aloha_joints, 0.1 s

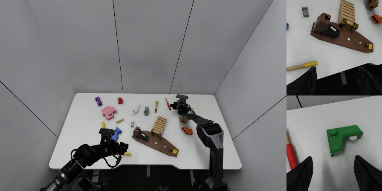R joints 15 130 -87 -62 22 77, 558 -238 59, 69 -14 -71, -19 -98 1, 51. L joints -36 46 -41 -6 48 -27, 174 150 240, 45 -48 -76, -24 -88 41, 52. Camera -101 59 970, 63 -2 -77, 0 -100 2
[-0.630, 0.802, -0.713, -0.106, 0.841, -0.472, 0.52, 0.257, 2.263, -1.525, -1.082, 0.382, 1.351, 0.51]

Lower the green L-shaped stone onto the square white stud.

[-0.612, 0.655, -0.609, -0.138, 0.785, -0.290, 0.53, 0.243, 2.296, -1.557, -1.095, 0.374, 1.364, 0.51]
